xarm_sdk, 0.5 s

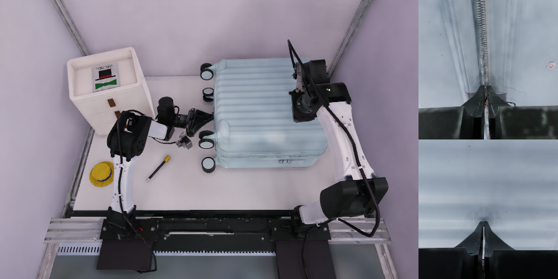R 313 -292 265, 53 -3 -85, 6 -100 7, 0. L 416 6 128, -19 -98 -1, 2 1 -100, 0. Camera -198 -24 971, 52 4 -85, 1 -100 -4
right.set_servo_cartesian([312.8, -291.6, 264.7, 175.3, -31.7, 5.8])
right.set_gripper_position(0)
left.set_servo_cartesian([416.3, 6.4, 127.9, -90.7, 1.1, 169.3])
left.set_gripper_position(0)

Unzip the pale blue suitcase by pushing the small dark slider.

right.set_servo_cartesian([300.4, -282.0, 239.3, 178.8, -25.4, 5.4])
left.set_servo_cartesian([462.9, 9.8, 128.2, -91.3, 0.7, 172.9])
